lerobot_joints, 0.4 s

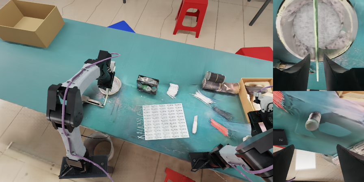R joints -58 76 64 -71 -2 -63, 96 -512 134, 9 -8 -99, 8 -99 8, 86. L joints -15 115 89 -48 -1 -3, 397 211 58, 26 -5 -96, -19 -98 -1, 26. Camera -48 47 815, 49 0 -87, -3 -100 -2
{"right_j1.pos": -58.2, "right_j2.pos": 76.4, "right_j3.pos": 63.6, "right_j4.pos": -70.6, "right_j5.pos": -2.0, "right_j6.pos": -63.0, "right_grip.pos": 99, "left_j1.pos": -14.5, "left_j2.pos": 114.9, "left_j3.pos": 88.8, "left_j4.pos": -48.2, "left_j5.pos": -1.3, "left_j6.pos": -2.8, "left_grip.pos": 29}

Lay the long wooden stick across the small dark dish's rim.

{"right_j1.pos": -58.2, "right_j2.pos": 76.4, "right_j3.pos": 63.6, "right_j4.pos": -70.6, "right_j5.pos": -2.0, "right_j6.pos": -63.0, "right_grip.pos": 100, "left_j1.pos": -14.2, "left_j2.pos": 109.2, "left_j3.pos": 95.2, "left_j4.pos": -58.6, "left_j5.pos": -0.9, "left_j6.pos": -2.1, "left_grip.pos": 54}
